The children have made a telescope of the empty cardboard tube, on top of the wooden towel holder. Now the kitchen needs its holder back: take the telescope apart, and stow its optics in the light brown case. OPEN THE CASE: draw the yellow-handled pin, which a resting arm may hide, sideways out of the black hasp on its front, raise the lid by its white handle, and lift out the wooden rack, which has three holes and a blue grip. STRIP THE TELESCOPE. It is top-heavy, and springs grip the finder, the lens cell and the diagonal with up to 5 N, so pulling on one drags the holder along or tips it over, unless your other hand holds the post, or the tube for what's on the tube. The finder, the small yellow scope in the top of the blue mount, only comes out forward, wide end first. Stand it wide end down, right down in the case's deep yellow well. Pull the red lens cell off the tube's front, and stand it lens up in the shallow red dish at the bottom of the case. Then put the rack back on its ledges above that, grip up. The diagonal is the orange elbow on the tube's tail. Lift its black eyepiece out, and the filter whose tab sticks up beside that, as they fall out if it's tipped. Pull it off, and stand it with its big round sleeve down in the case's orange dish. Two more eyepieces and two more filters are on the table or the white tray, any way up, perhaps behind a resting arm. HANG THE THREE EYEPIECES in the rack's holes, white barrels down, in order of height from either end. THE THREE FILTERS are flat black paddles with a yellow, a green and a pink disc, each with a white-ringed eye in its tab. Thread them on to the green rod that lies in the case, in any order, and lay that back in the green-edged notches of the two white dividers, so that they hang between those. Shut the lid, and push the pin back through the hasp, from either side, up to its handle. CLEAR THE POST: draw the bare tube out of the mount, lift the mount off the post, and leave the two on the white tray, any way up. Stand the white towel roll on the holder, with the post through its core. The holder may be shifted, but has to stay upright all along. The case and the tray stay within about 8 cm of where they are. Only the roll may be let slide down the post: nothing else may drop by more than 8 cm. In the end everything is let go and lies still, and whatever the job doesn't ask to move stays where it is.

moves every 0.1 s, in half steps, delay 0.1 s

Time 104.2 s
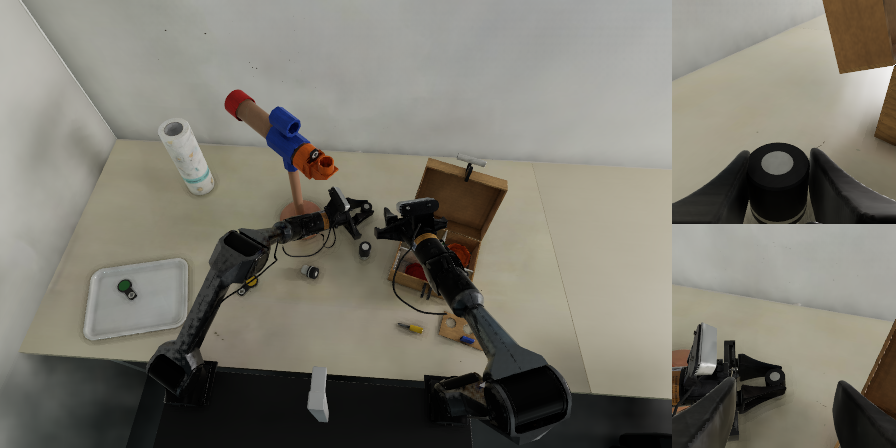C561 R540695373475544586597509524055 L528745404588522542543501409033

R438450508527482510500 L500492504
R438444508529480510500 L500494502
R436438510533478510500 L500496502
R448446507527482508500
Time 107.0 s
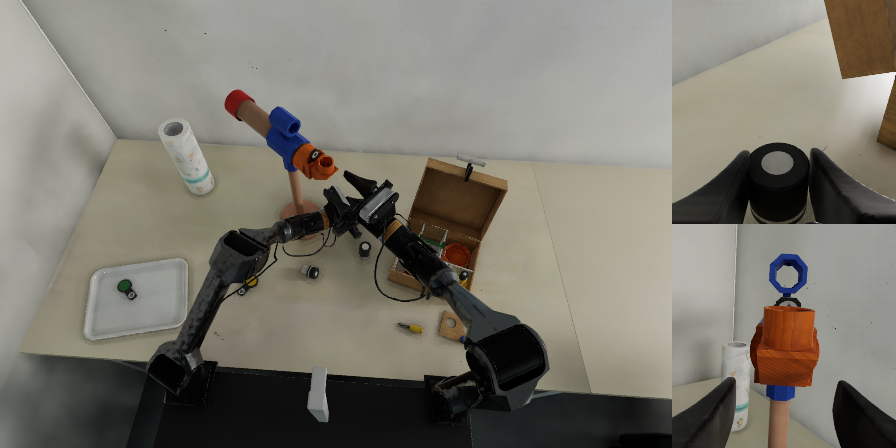C561 R504667372429487569570497572055 L528745404588521542543500410033

hold
hold
hold
hold
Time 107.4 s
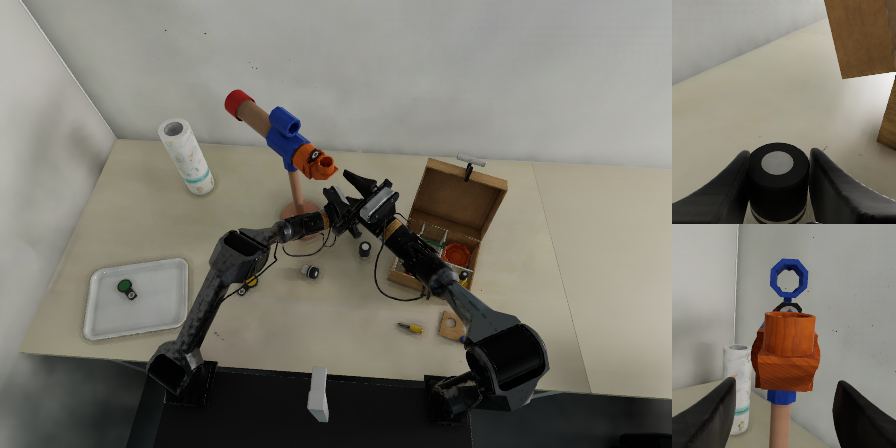C561 R504667372428486568569498572055 L528745404588521542543500410033

L500500500500500500518
L500500500500500500518
L500500500500500500514
hold
hold
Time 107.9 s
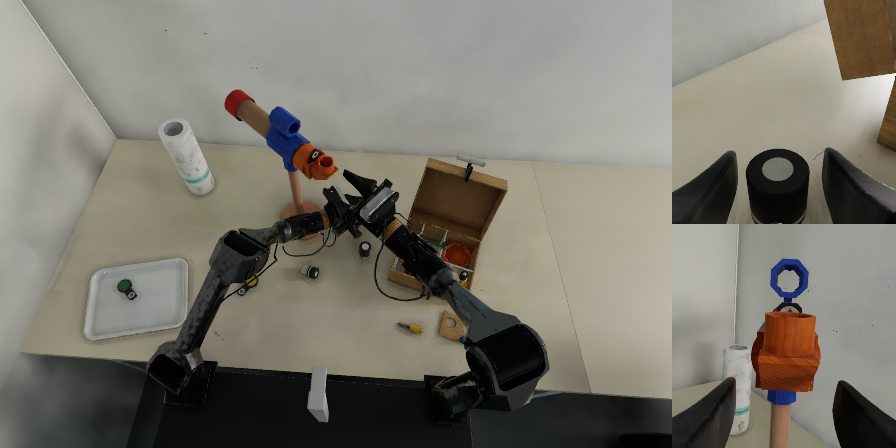C561 R504666372428486568569497572055 L528744404588520542543500410049

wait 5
L473496488
L448492475
L443478455502498504500
L452462443506496504500
L469458448508496503500
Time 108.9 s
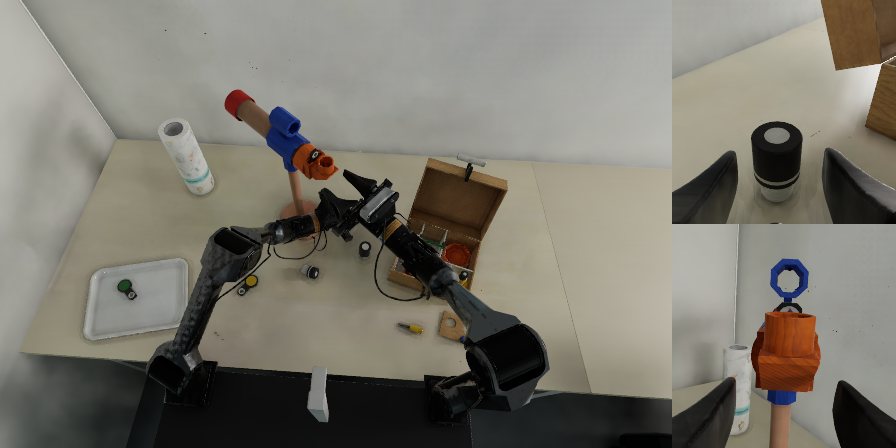C561 R504666372428486568569497572055 L521743400588522543544499410049

L488456439508496505525
L498458428507494510525
L503458418507494512512
L502474440505496510500
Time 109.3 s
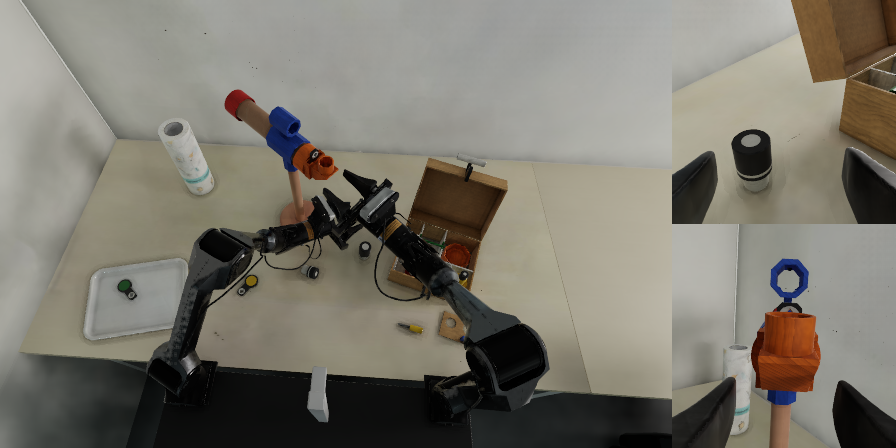C561 R504666372428486568569497572055 L518735390585523547547503412073

L492484442505496512500
L482490433503494516500
L475488421503492518500
L486494439503496514500
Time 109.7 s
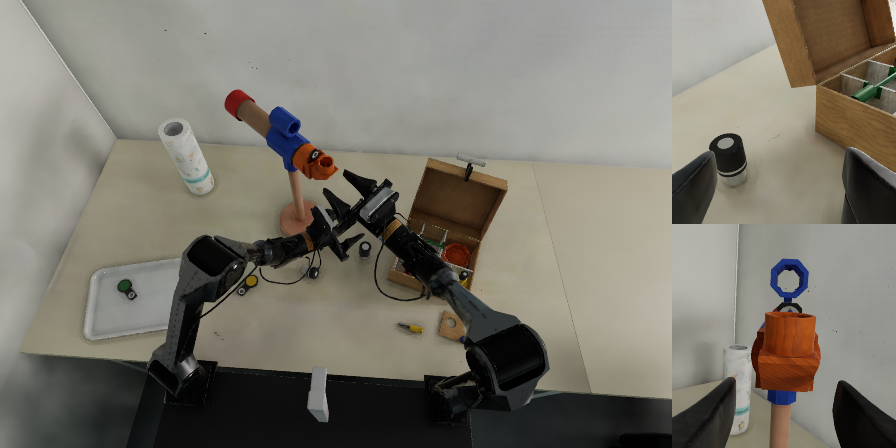C561 R504666372428486568569497572055 L516730380583525550550507414073

L480498441501498516500
L470500434501496518500
L461502420501496520500
L472504440501498516500
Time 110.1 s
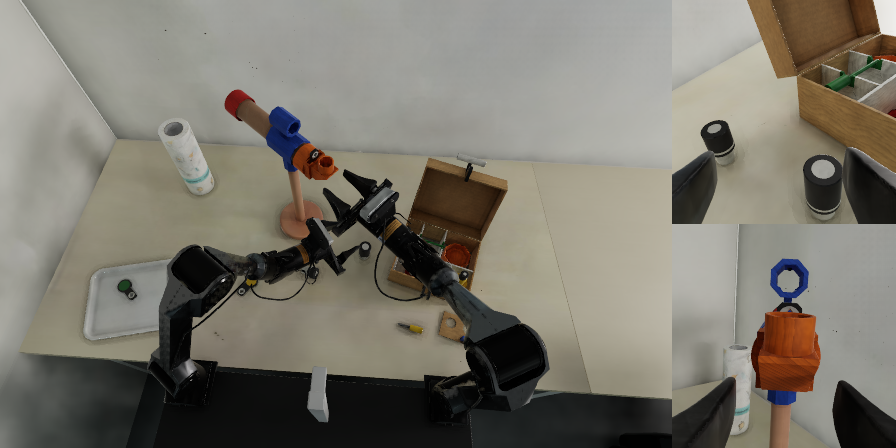C561 R504666372428486568569497572055 L512727370580530553552512415073

L463508448501494518500
L447508449501490520500
L439510446501488522500
L430510474501480524500
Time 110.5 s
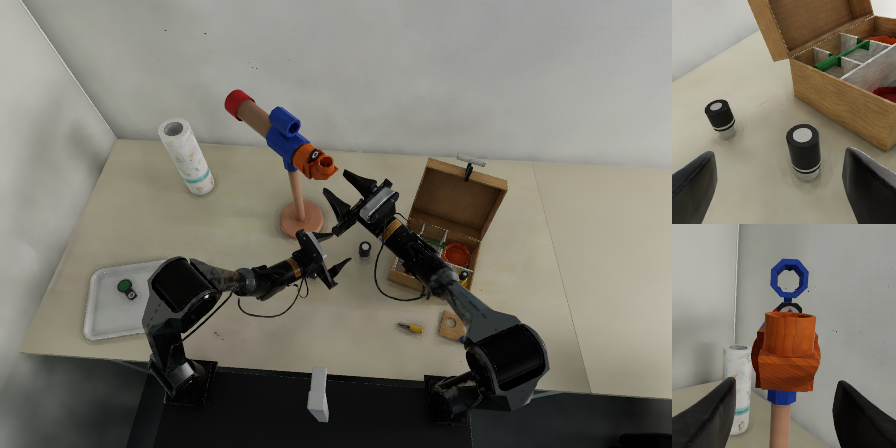C561 R504666372428486568569497572055 L505726361575535557554517418073

L424510505501472524500
L435510516501476520500
L435512526497474516500
L432512536495470514500
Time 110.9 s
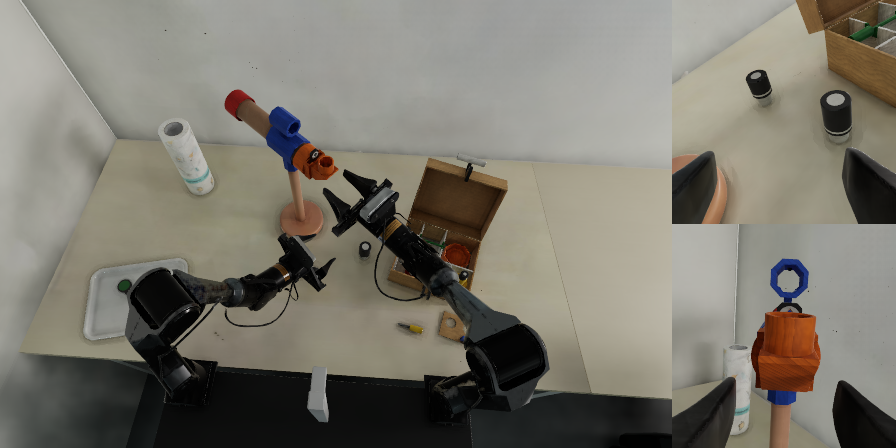C561 R504666372428486568569497572055 L495726362562540567563524426073

L440510536493472512500
L438508540491470509500
L439504548488468507500
L450500541490472505500
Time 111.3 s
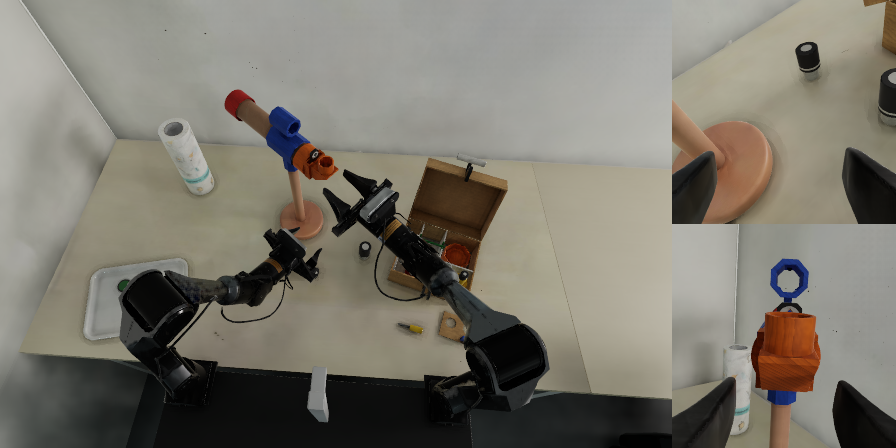C561 R504666372428486568569497572055 L484727368548546575574525438073

L449498543486470499500
L445498547484468495500
L443494550479464487500
L447490547477466483500
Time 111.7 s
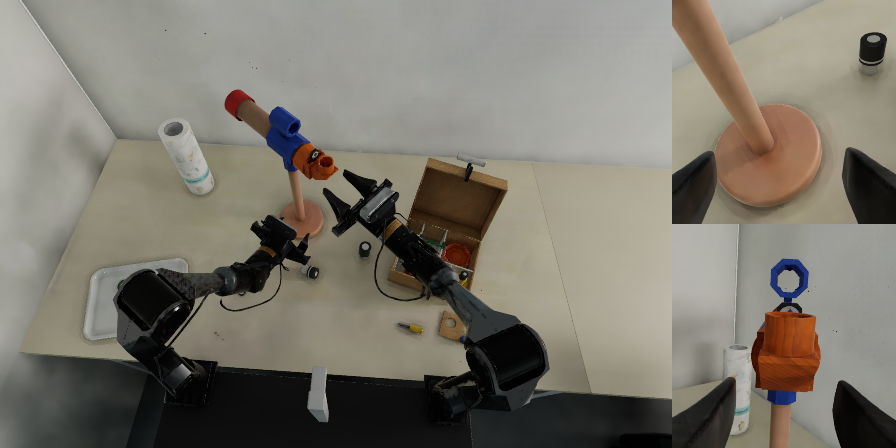C561 R504666372428486568569497572055 L475726377533550580586520452073

L455484543477468477500
L460482539476472473500
L466478536478474469500
L470474534478476467500
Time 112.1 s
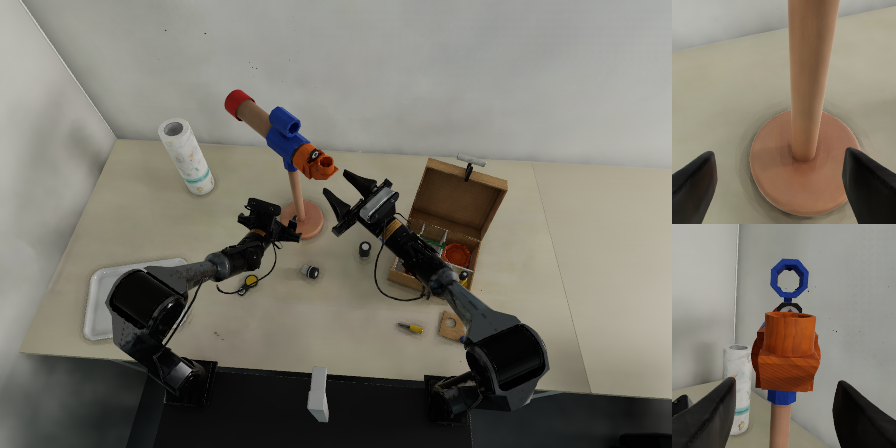C561 R504666372428486568569497572055 L467723385524555580595503470073

L472468534480476463500
L472464532480478461500
L472460530482478461500
L472458528482480461500
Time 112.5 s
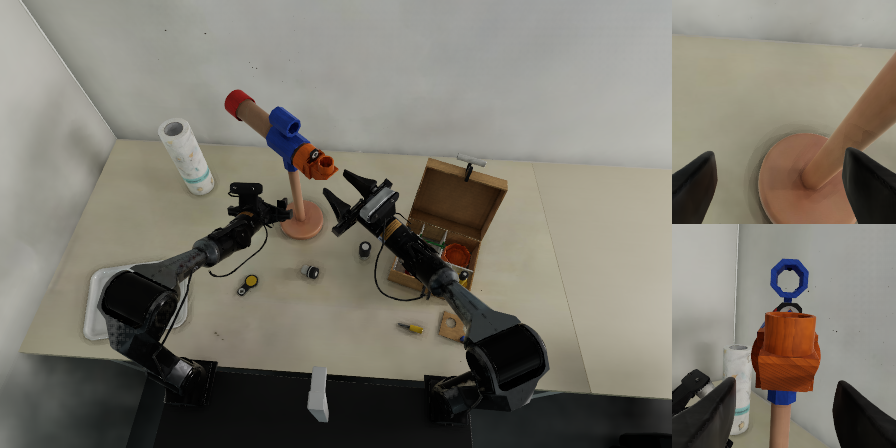C561 R504666372428486568569497572055 L461717392523558578597481486073

L470454526482480461500
L467452524481478459500
L463448522481478459500
L461446518484480463500
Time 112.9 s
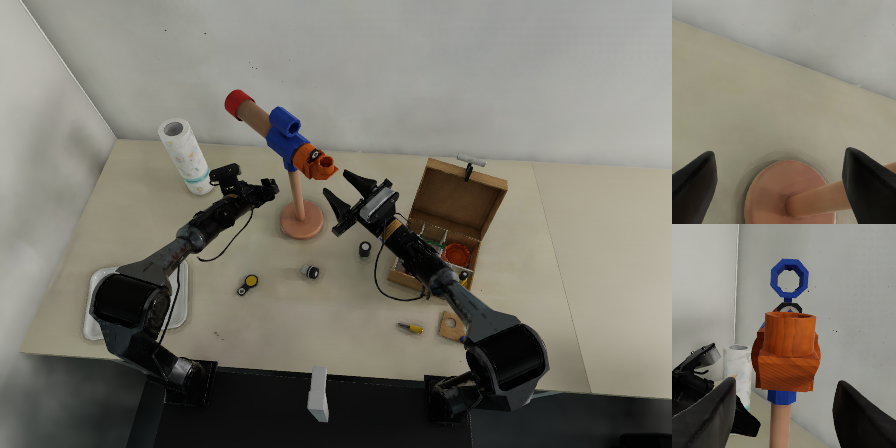C561 R504666372428486568569497572055 L454709398525559577590457503073

L461440514484484463500
L463434512486484461500
L469422510489488457500
L472414508491490454500
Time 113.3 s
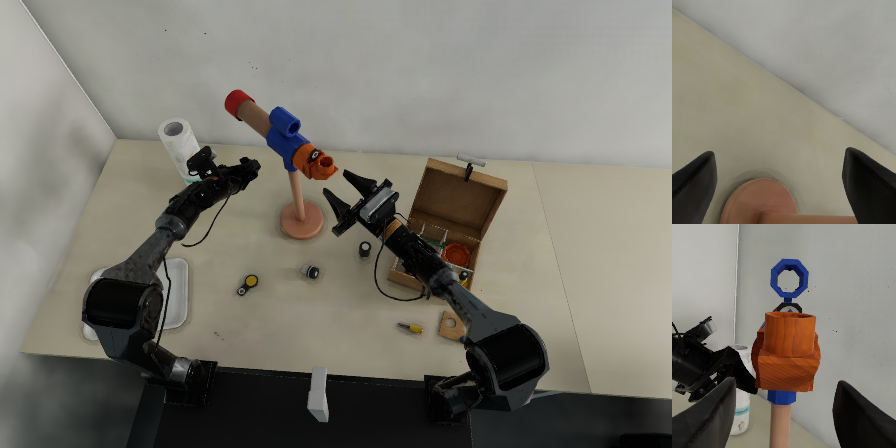C561 R504666372428486568569497572055 L446699402528559576577439518073

L484404505497498454500
L496398502503504452500
L512402499507510453500
L526408496509516453500
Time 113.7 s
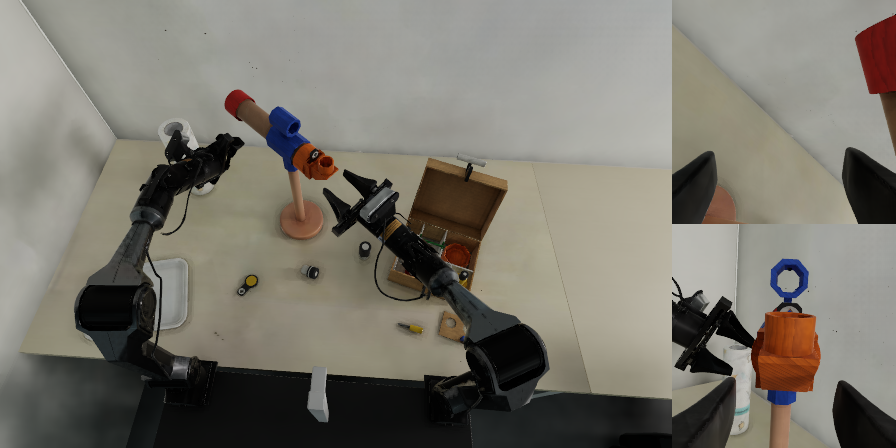C561 R504666372428486568569497572055 L442683405539550578557421522073

L536422494507520455500
L544432493507522455500
L548448495503522456500
L548464497499522456500
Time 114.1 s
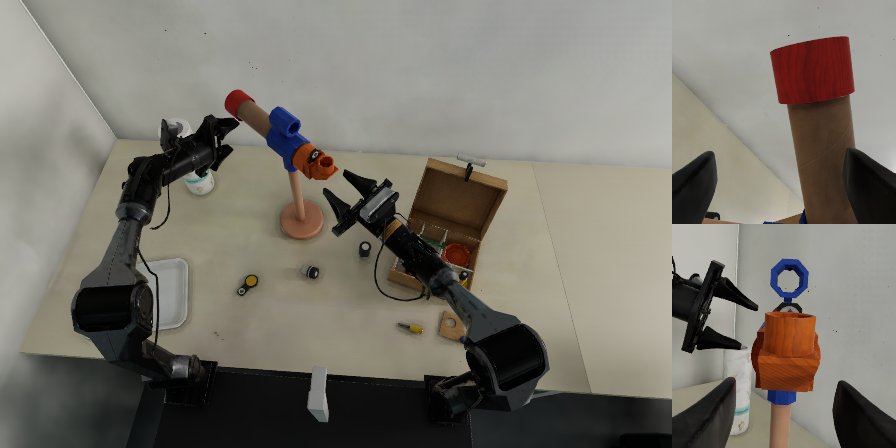C561 R504666372428486568569497572055 L445669406554533578534407515073

L544478495496520462500
L538484496496518468500
L526492496499514482500
L518496495500510492500
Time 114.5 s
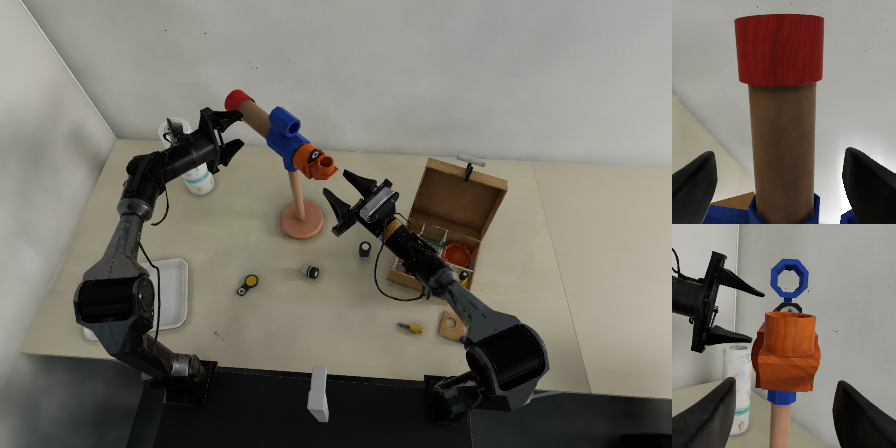C561 R504666372428486568569497572055 L450665406564522573515402516073

L512500495500508498500
L510500495502508500500
L510502493500508500500
L510502493500506500500
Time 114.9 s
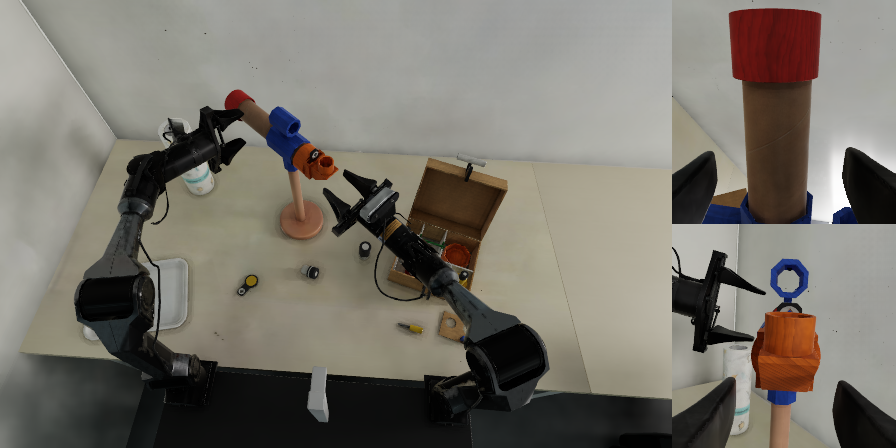C561 R504666372428486568569497572055 L451664406566520573513402516073

L510502495
L506502498
L504502498
hold
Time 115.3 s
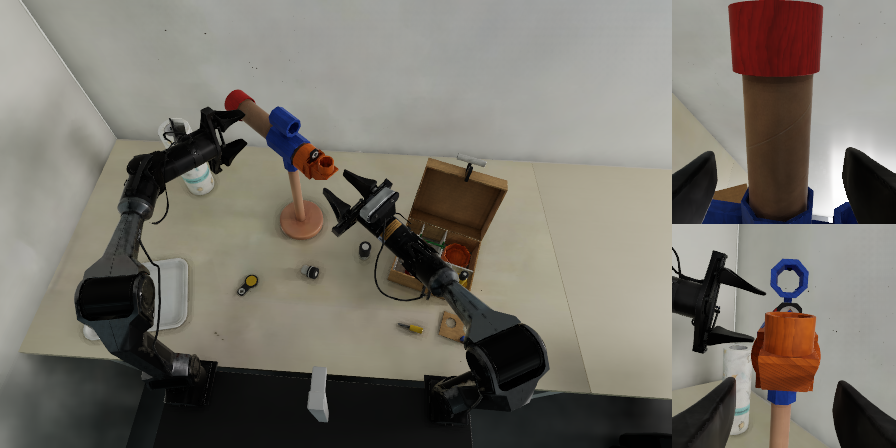C561 R504666372428486568569497572055 L451664406567520572513402516073

hold
hold
R481496519 L515504515
R462490538498500502500 L530508530500502500500
R457490545 L543510541
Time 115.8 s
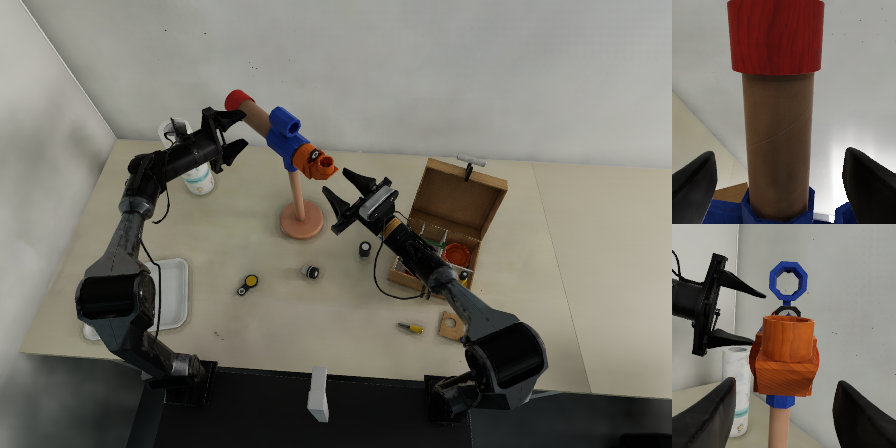C561 R503665374428485568569497572055 L453665406568520571513402515073

R458498541 L543510545
R476504528 L535508542
R487508515 L524506535
R494508506498502500491 L511502523
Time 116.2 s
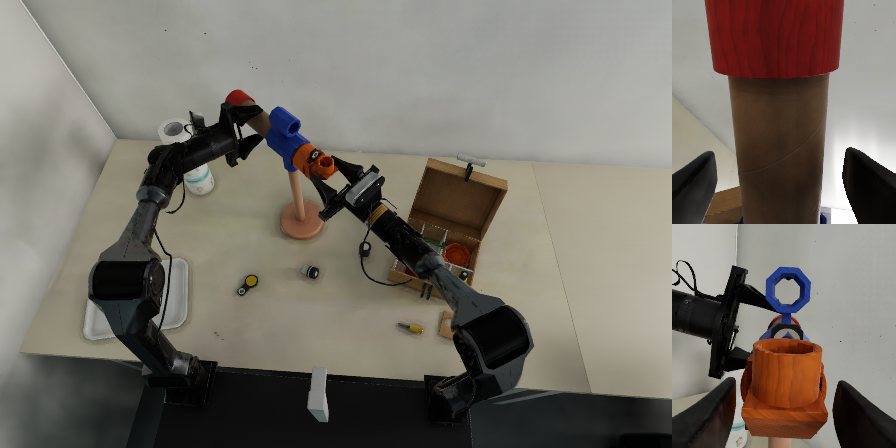C561 R497664379428485568569498573055 L461667412570520569514402515073

R496508502498502500491 L503498514
R496506502 L498496508
R498506502 L498496506
R498506502 L498498506
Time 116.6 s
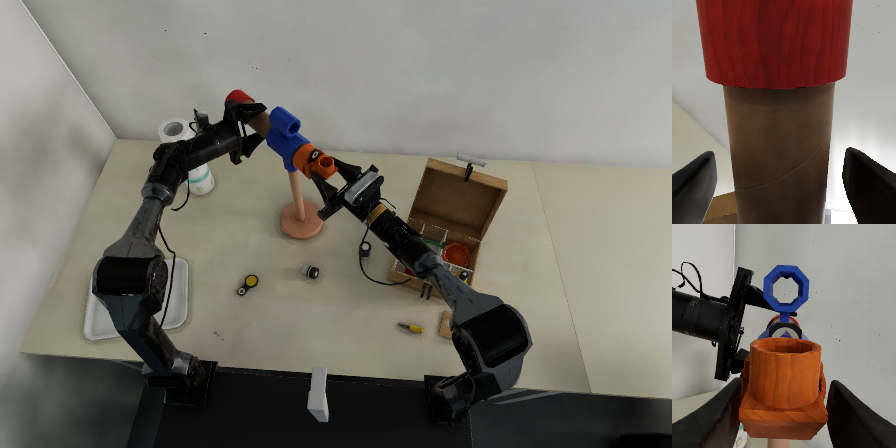C561 R497664380428485568569499572047 L462667414569520569514402515073

R500504502 L498498506
L498498504502496500490
L498500502502498500490
L498500502502500500495
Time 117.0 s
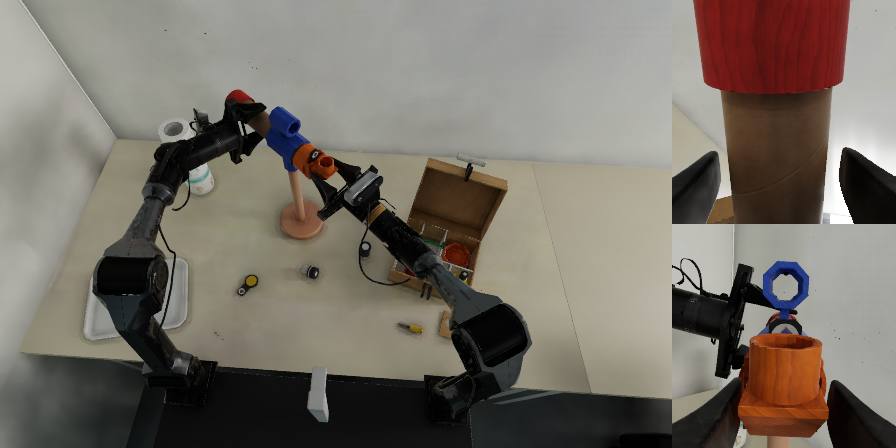C561 R497665380429485569569499572047 L462667415568520570513402515067

hold
hold
hold
hold
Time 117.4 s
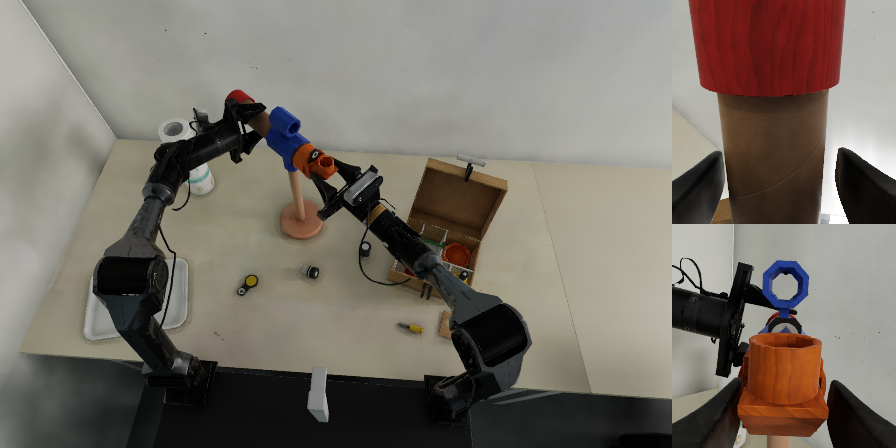C561 R497665380429485569569499572047 L462667415568519571513402514064

hold
R500500500500500500460
R500500500500500500460
R500500500500500500465
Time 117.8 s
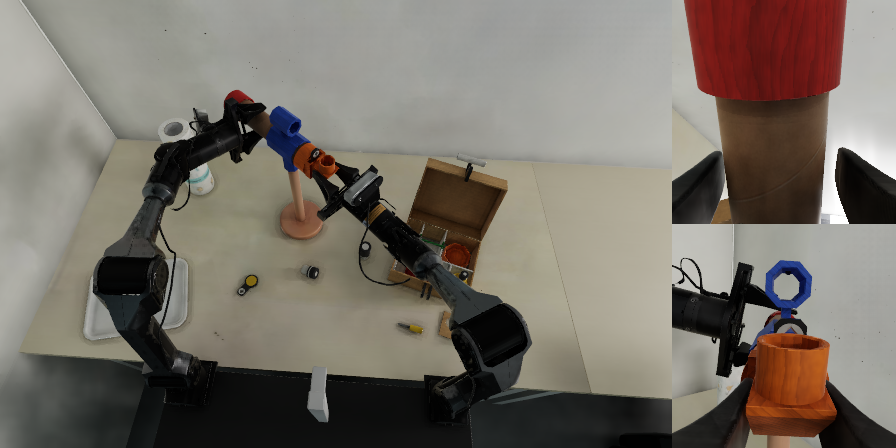C561 R497665380429485569569499572036 L462667415568519571513402514064

R500500500500500500465
R500500500500500500465
L500502498498500500460
L500502498498500500460
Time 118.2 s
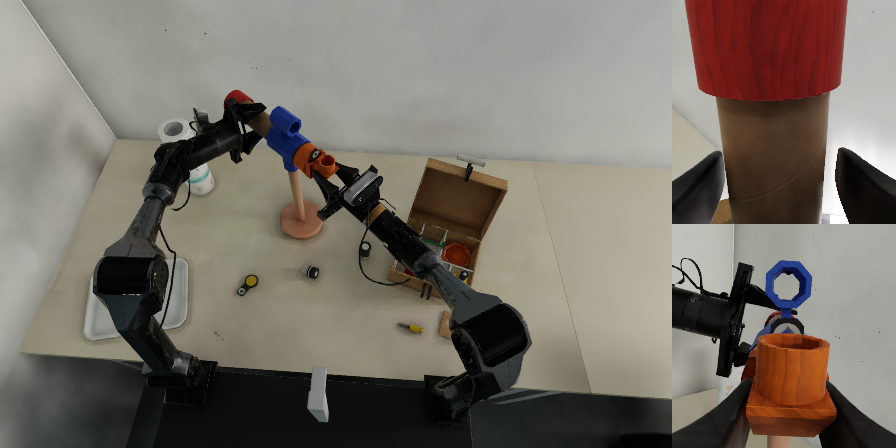C561 R497665380429485569569499572036 L462667415568519571513402514057

L500500500498500500460
L500500500500500500460
L500500500500500500460
hold
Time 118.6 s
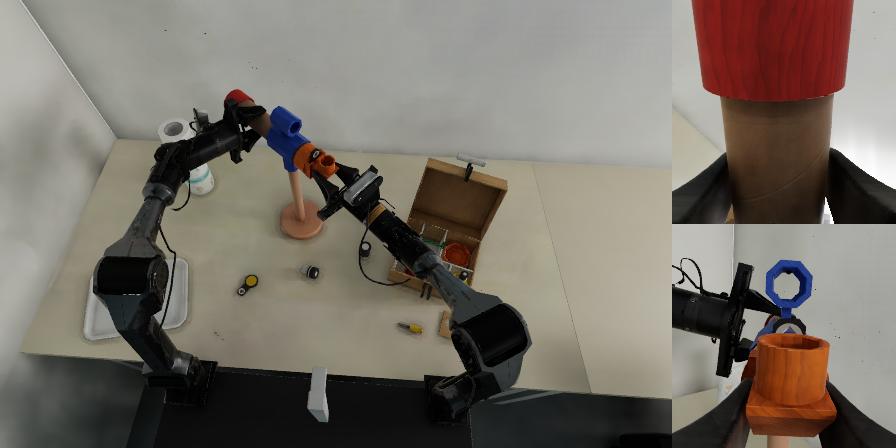C561 R497665380429485569569499572036 L461667415568520571513402514050

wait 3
R507500492
R515500485
R521502479
R524502472
R528504470
R528502470 L494498502
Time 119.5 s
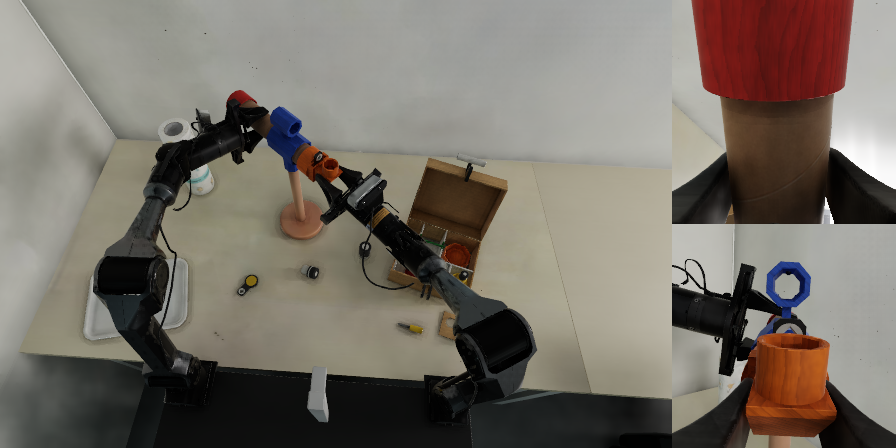C561 R499665378429485569570499572036 L463667414569520569514402514050

R526502474 L492500502
R523502477 L494500502
R521502479 L494500502
R517500481
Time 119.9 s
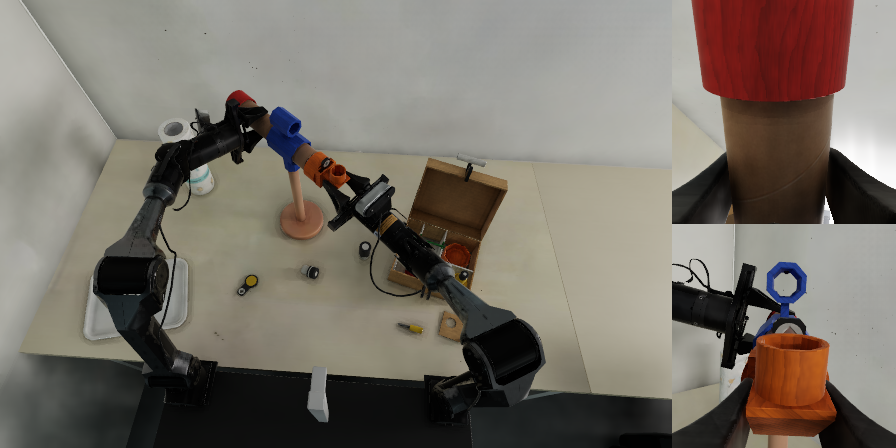C561 R502666374429486569570499571036 L462667414569520570513402515050

R515492481 L504498498
R515486479 L506500496
R511486481 L506500498
R507486486 L506498498
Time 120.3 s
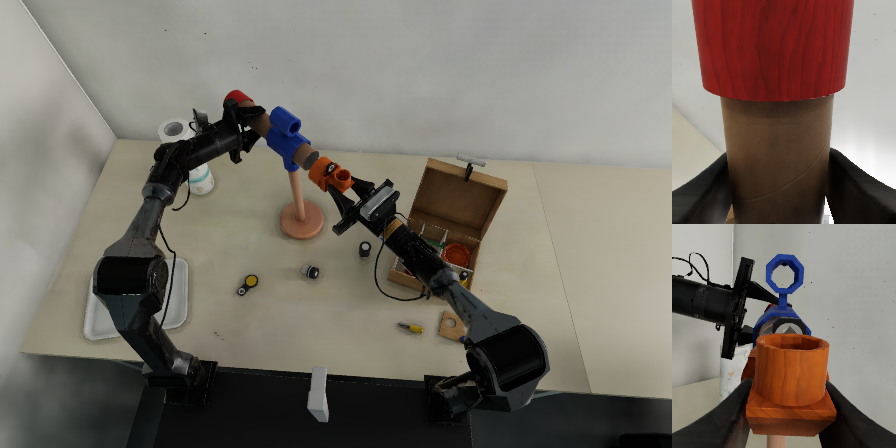C561 R505667373429487570570499571036 L461667415568520571513402515050

R503486488 L506498498
R503488490 L504500498
R503488490
R503488490
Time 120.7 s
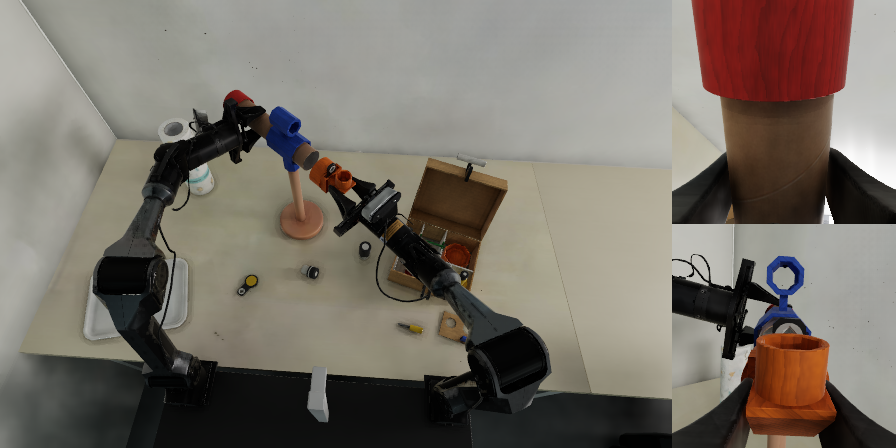C561 R505667372429487569570499571036 L461667415568520571513402515050

R502490492
R500494496
hold
hold
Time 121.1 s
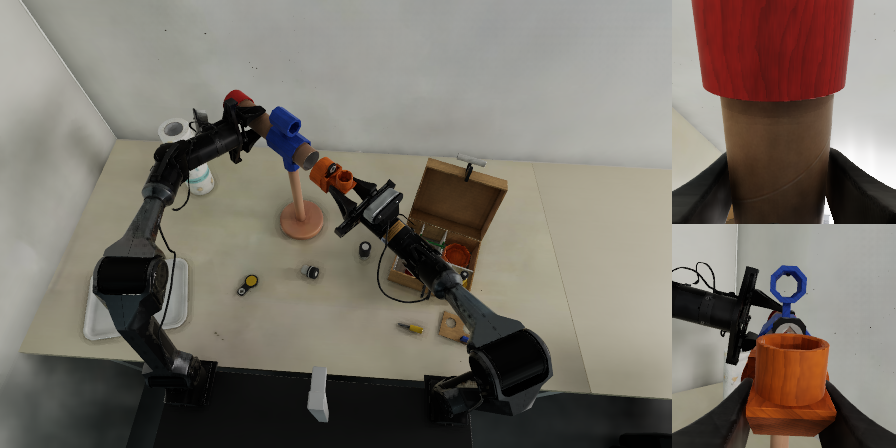C561 R505665371429485568569499572036 L461667415568520571513402514050

hold
R506512498503496490490 L502500500500500500526
R512524497509492481490 L500500500500500500526
R515542491512486471490 L502500500500500500521
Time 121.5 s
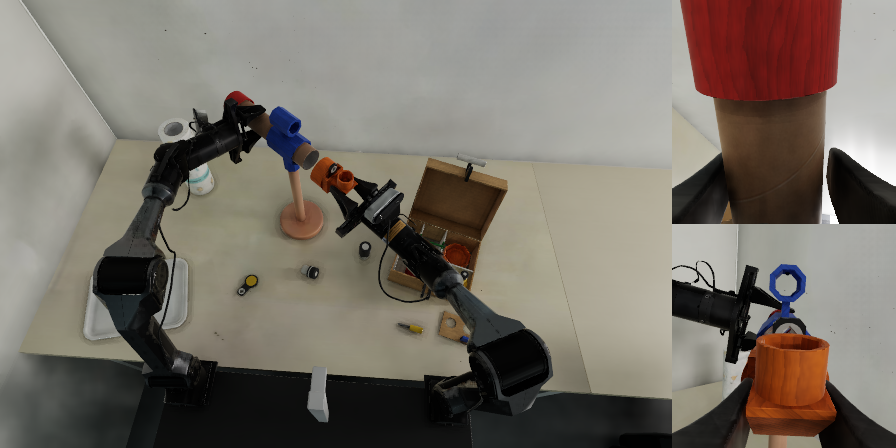C561 R506666371428486568569496573036 L461667415568520571514402514063

R515556487514480463490
R511570483510478461490 L481494479
R505580480508476459490 L461490456
R497578478506476464490 L470486434492504497500
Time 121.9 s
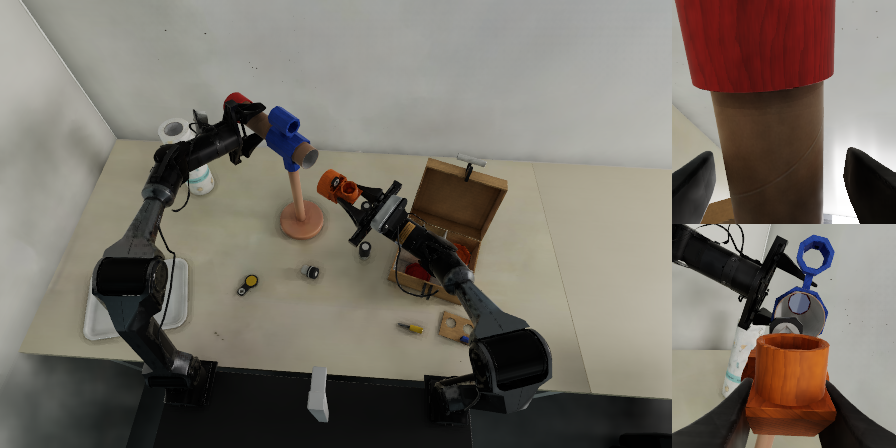C561 R509673368419496559558477578036 L460668413568520571514402515075

R493574480504478466490 L489484417488510495500
R491560485504482472490 L507486419486514493500
R487554487504482474490 L527496420480518493463
R483550487506482474490 L539504421475518491463
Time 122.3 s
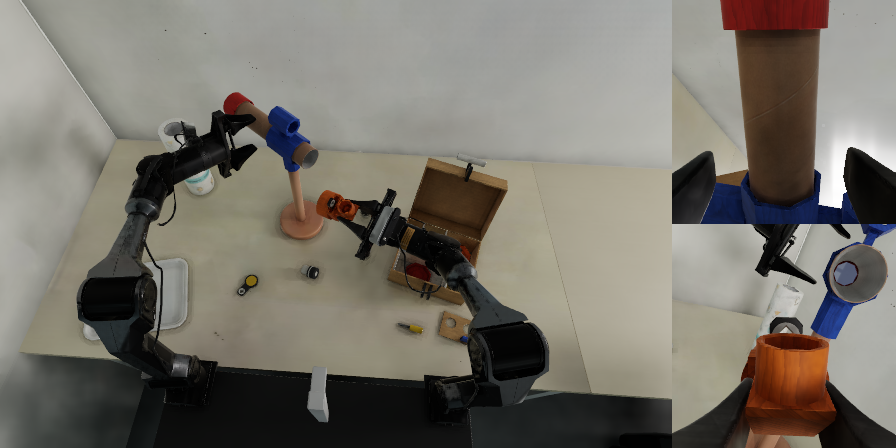C561 R508684364413510548543467584036 L458666402570523567512403520068

R481546489509482475490 L543508425473518492477
R481538491509486479490 L551512423471518492500
R482532495507488482490 L555514422469518492500
R484528497505490486490 L551516425469516492500
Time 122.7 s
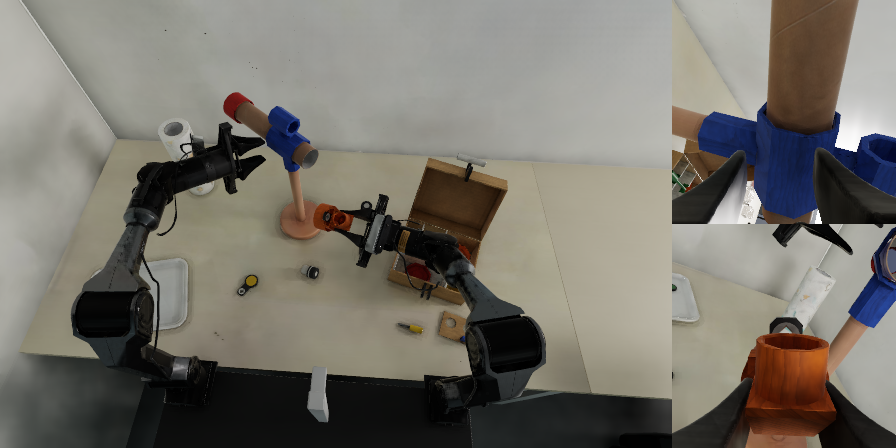C561 R506690361410519540530460586036 L464667391577528558511406532038

R490520503503494490490 L554520427469516492500
R494514506504500494490 L556524428469514490500
R497508508 L558526432471514490500
R497506510 L558526430471512490500
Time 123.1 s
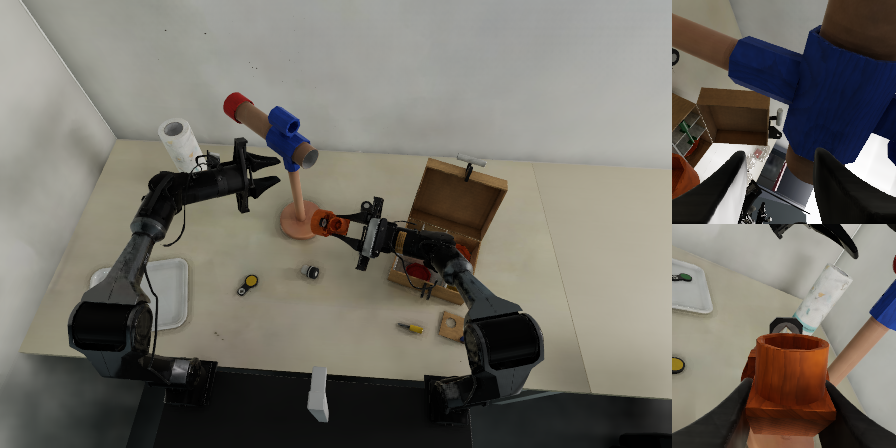C561 R505692360409522536524457587036 L473671380582533547509412546038

R499506510 L558526430471512490500
R499506510 L554524433469510488500
R499504510 L548522437471508490500
R498502508 L540520441473506490500
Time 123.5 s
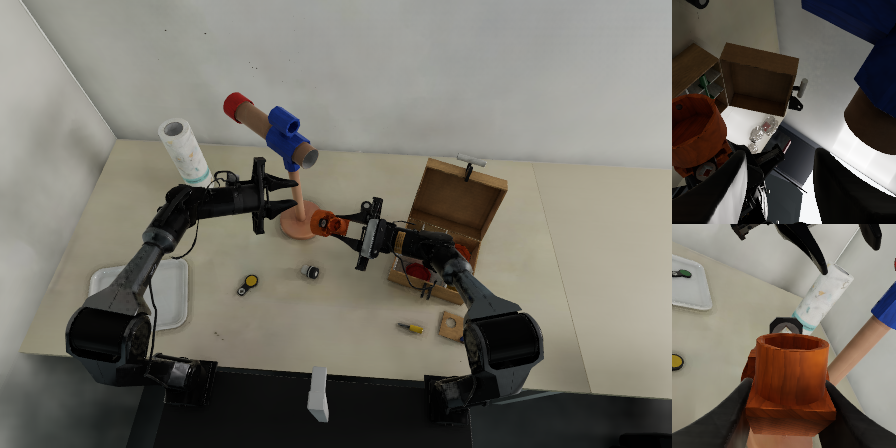C561 R504693360410523537524456587036 L483677369586536536509419559038

R498500506 L535516450477506491500
L528512460480504493500
L520508471484502493500
L516504475488500495500
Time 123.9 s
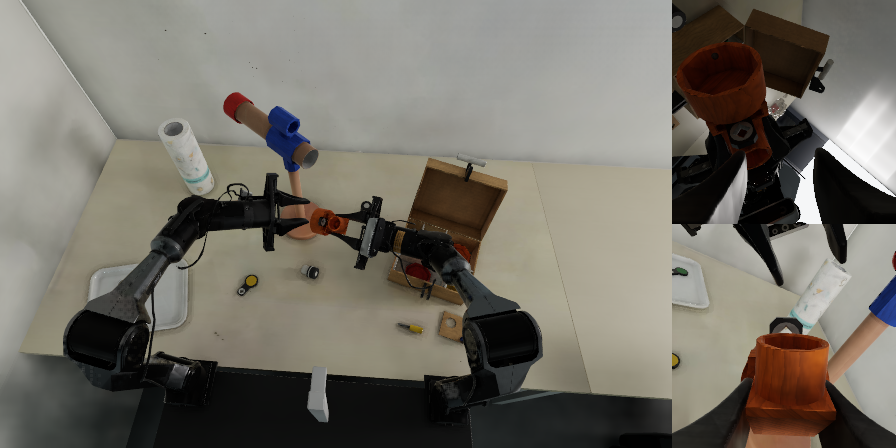C561 R504693361410523538525456586036 L488680360589537528510427567038

L513502479490500495500
L511500481490500497500
L509500483492500497500
L509502485492500497500
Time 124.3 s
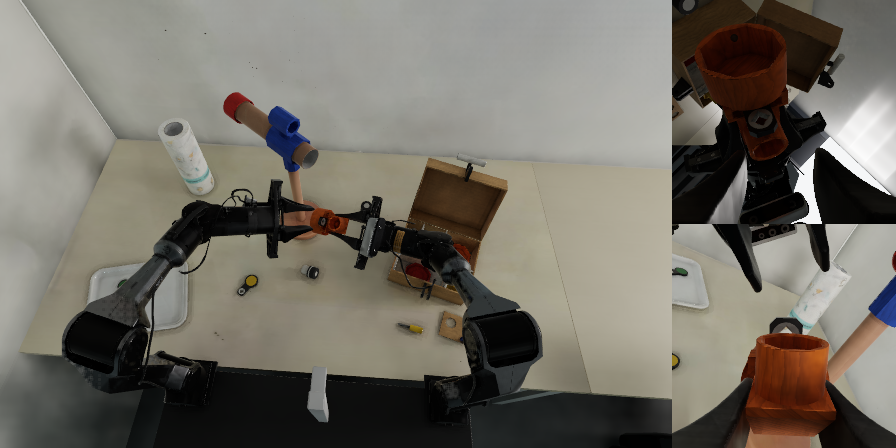C561 R504693361410523538525456586036 L490682357589537525509430571038

L509502485492500497500
L507502486492500497500
L505498492494498496500
L504496496
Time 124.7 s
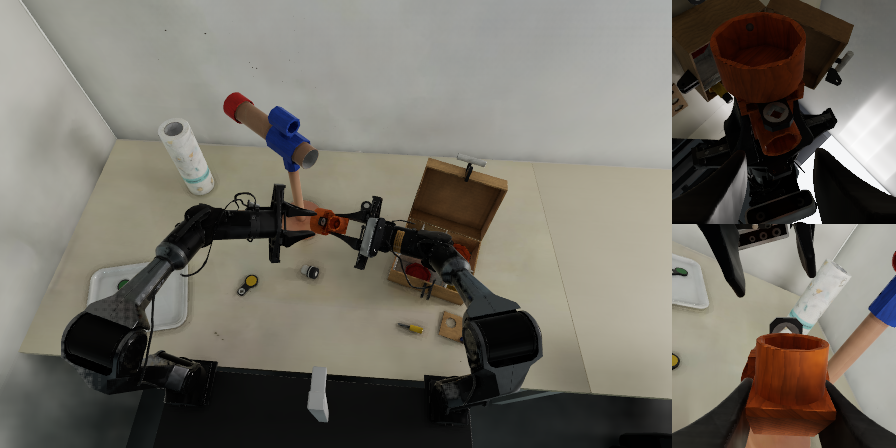C561 R504693361410523538525456586036 L492683355590538523510432573038

L502494498
L500494498
L500494498
L500494500
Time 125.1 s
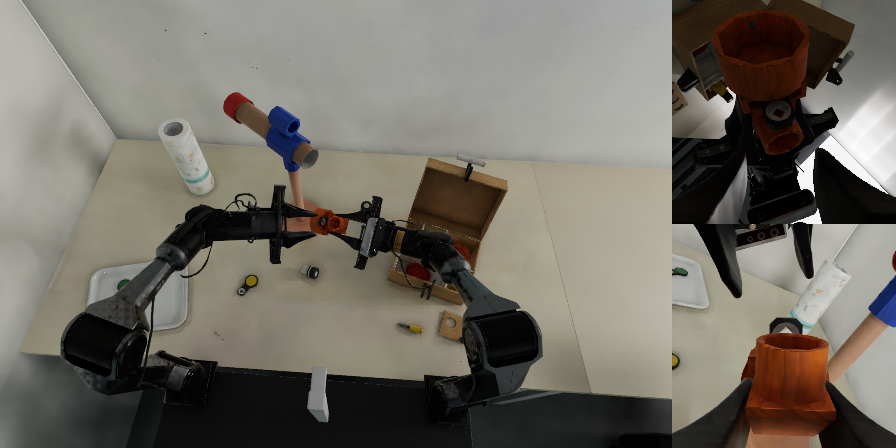C561 R504693361410523538525456586036 L492683355590537523509432573038

L500496500
hold
hold
hold
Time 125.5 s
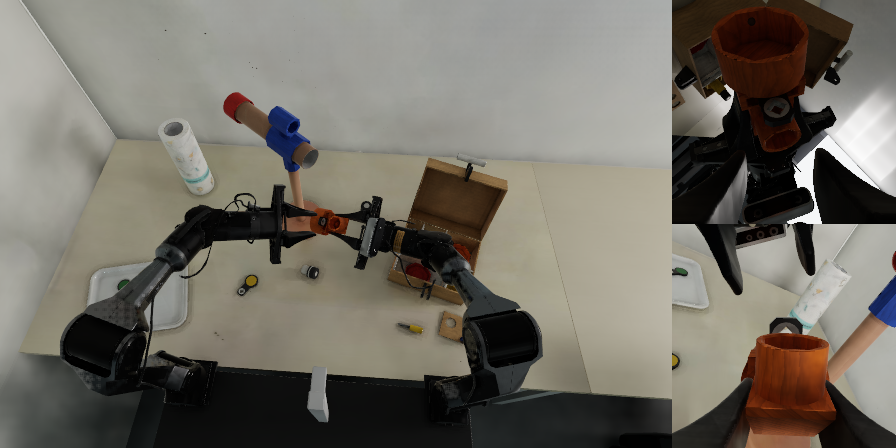C561 R504693361410523538525456586036 L492682354590537523508433574038

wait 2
L504504506490504507500
L509506509481506511500
L513510515469510516500
L517518513463514518500
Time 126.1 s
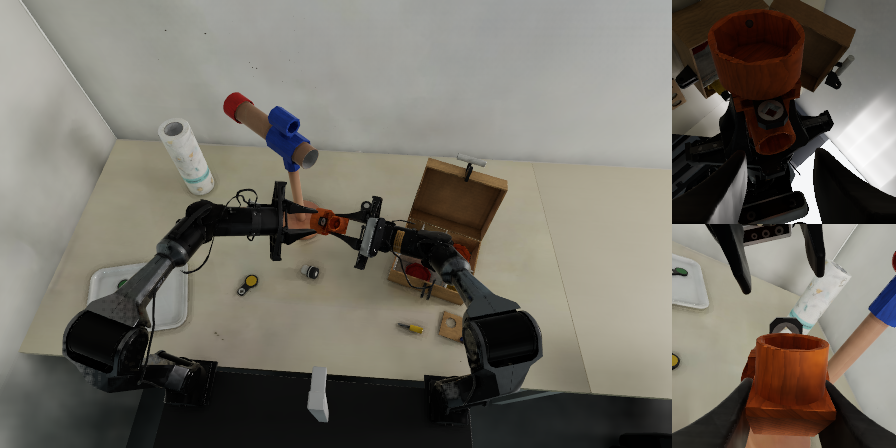C561 R504693361410523538525456586036 L492682356589540521510437577038

L519526511469514516500
L518532507479510513500
L518536505489508509500
L518536507494506504500
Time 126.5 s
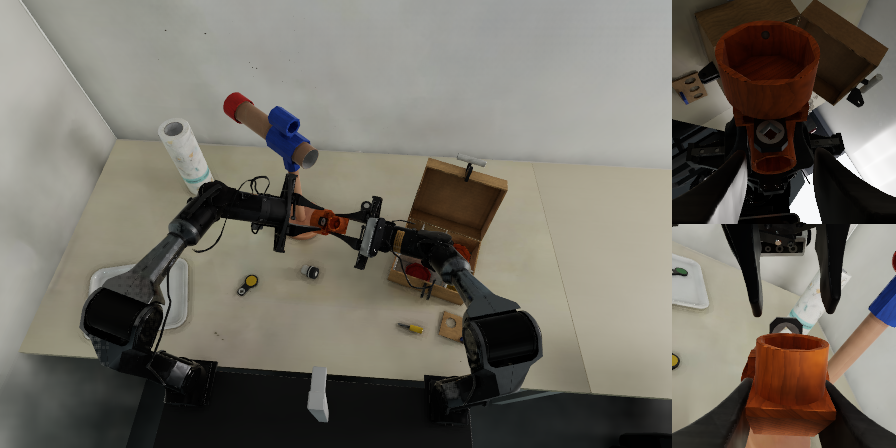C561 R504693361410523538525456586036 L495685359587549511517451585038

L512526505498506502500
L508514505
L504506504502502502492
L504504504502502502492
